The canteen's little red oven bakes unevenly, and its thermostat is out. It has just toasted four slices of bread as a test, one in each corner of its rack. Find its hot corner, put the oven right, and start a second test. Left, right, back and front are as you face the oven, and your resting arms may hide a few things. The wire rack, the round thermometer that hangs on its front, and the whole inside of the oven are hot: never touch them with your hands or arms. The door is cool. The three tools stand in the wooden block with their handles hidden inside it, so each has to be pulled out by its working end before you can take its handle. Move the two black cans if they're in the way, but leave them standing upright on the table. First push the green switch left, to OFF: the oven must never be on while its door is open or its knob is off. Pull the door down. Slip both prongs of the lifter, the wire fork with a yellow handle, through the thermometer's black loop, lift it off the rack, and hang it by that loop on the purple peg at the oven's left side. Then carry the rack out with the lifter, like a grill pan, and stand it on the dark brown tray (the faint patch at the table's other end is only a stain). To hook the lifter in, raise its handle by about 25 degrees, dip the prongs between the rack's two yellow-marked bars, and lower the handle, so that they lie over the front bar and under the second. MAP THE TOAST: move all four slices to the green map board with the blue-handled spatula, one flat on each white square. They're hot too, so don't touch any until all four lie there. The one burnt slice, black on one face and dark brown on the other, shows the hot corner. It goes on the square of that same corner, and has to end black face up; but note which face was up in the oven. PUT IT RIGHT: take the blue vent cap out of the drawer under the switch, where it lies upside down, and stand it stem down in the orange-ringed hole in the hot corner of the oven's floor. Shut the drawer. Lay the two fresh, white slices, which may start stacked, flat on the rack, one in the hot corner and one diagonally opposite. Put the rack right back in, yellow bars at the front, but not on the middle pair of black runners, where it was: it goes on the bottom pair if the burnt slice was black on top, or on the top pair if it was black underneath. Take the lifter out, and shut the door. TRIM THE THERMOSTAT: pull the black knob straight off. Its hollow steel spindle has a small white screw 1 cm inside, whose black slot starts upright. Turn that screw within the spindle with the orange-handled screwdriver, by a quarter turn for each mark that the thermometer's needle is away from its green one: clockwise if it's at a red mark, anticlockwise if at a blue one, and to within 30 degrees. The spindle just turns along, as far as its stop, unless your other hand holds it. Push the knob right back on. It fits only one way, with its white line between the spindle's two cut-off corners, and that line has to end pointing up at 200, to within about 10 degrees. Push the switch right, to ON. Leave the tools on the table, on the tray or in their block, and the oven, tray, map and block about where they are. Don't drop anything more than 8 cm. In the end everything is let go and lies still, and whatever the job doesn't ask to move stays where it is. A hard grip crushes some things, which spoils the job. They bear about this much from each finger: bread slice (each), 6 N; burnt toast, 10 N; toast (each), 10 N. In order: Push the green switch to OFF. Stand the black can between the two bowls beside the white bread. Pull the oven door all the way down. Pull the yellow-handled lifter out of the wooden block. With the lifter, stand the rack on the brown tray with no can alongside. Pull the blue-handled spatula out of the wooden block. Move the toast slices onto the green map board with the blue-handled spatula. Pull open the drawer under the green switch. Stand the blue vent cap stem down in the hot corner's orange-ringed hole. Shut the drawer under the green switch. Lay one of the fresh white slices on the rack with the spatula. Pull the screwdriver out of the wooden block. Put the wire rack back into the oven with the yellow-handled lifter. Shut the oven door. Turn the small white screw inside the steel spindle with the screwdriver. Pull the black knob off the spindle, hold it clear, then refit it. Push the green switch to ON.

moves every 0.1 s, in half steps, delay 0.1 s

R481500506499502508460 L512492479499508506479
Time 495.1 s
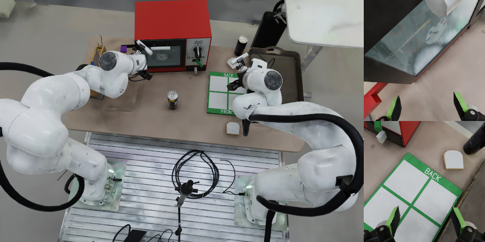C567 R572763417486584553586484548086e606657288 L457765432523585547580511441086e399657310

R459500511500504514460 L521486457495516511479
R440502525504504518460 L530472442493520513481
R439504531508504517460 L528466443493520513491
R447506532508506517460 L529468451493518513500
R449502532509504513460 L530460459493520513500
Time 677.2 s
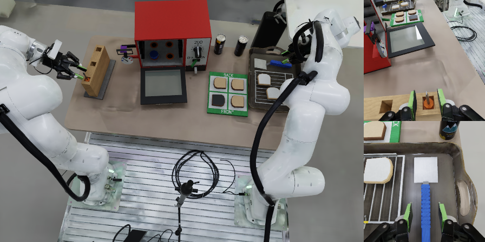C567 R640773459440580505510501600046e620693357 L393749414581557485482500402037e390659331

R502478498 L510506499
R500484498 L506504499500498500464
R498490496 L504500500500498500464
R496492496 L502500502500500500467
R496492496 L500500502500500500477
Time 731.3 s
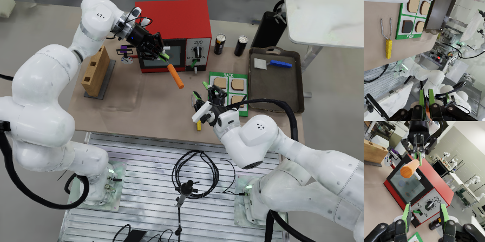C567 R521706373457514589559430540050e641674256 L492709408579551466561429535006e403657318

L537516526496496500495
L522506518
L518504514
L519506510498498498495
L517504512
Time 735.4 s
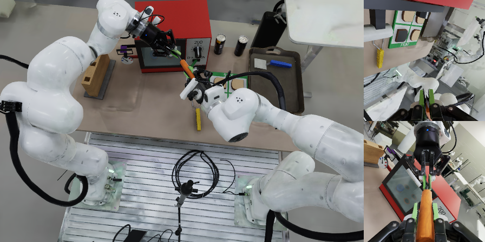C567 R510709395456518588557430543024e624661277 L502714416580549467559430540006e407658328

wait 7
L500500500500500500531
L500500500500500500531
L500500500500500500529
R498492502 L500504498500500500519
R498494500 L500504498500500500510
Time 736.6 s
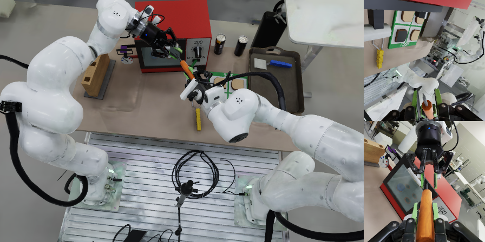C567 R510709395456518588557430543024e624661277 L502714416580549467559430540036e407658327

hold
hold
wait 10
L479488508
L460474517
R506506503499506508490 L446466520
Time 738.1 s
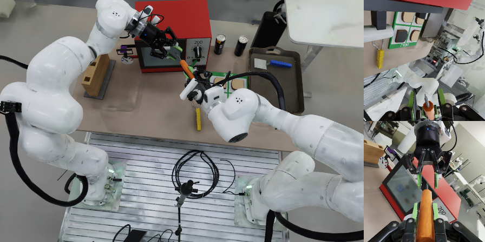C567 R510709394456518588557430543024e624661277 L499712417581549468559429540037e406658327

R515514506500512514490 L452472517
R521528508500516522490 L477488509
R523532508499518526490 L492496503
R526538513499520528490
R524542515499520528490
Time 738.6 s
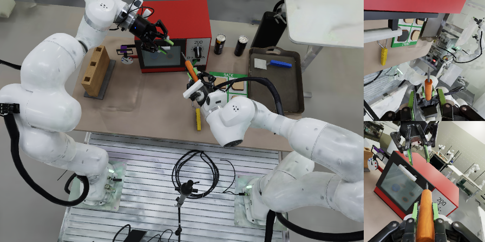C567 R516716397467512594576444534024e623660278 L493708419581549467559429539037e405658327

R530550517499520530490
R534554518499518530490
R521530512500510518490
R523528508502506516490
R537532508500510522490
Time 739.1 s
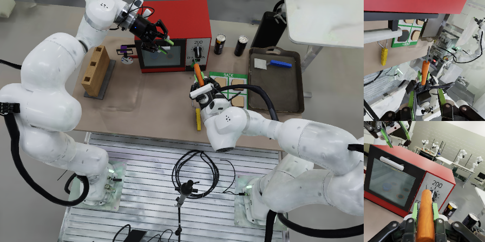C567 R523726401478507597590463523024e619659282 L493708419581549467559430540037e405658328

R543544509500510520490
R539538504500508520490
R545532503501508524490
R552538498502508522490
R550532495502506520490
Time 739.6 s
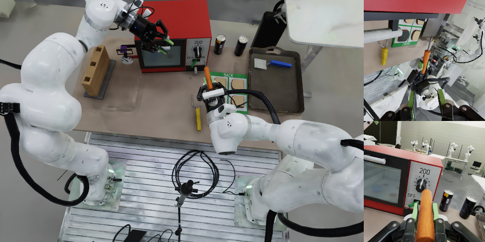C567 R536737402487504599597481514024e619659284 L493708419581549467559430540037e405658328

R544524495502506518490e515502506
R540520496502504516490e517502506
R529516493501502512490
R522510496501502510490
R518506498501502508490
